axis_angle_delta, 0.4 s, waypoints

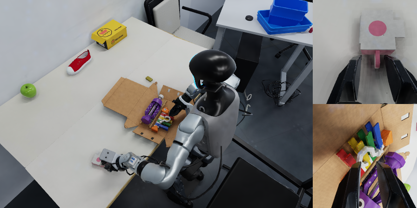R 167 4 55, 22 67 -71, 23 67 70, 20. L 250 378 13, 66 29 -69, 40 -92 -1, 31. Camera -145 516 958, 37 -46 -81, -78 -63 0

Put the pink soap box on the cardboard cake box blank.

right position: 0.2 -0.2 -0.1; rotation: -0.99 0.05 0.09 0.5
left position: 0.2 -0.3 0.0; rotation: -0.45 -0.57 -0.69 0.8; gripper: 0.0
